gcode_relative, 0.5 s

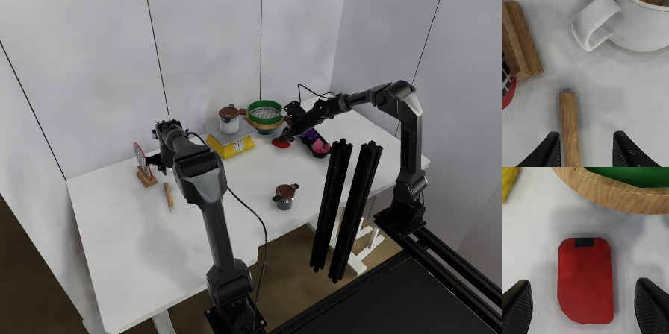R 468 -195 56, 60 23 -77, 35 -94 -1, 60. L 465 268 95, 37 -2 -93, -29 -95 -9, 29. Camera -393 497 848, 64 -40 -66, -53 -85 0

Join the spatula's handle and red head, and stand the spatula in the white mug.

T1 G91 G1 X0.0 Y0.0 Z0.0 A0.0 B0.0 C0.0 S60.4
T2 G91 G1 X-14.6 Y12.0 Z-14.6 A3.0 B4.4 C2.6 S28.6
